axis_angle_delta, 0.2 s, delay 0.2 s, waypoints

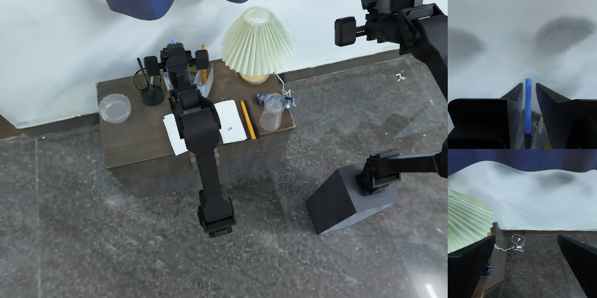R 353 -232 284, 77 -2 -64, 0 -100 2, 86. L 534 231 133, 99 -5 -9, -6 -100 -4, 18. Camera -165 266 900, 39 -11 -91, -26 -97 1

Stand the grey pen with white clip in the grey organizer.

right position: 0.0 0.0 0.0; rotation: -0.68 -0.70 0.24 0.1
left position: -1.9 0.0 0.7; rotation: -0.25 0.96 -0.15 5.8; gripper: 1.9
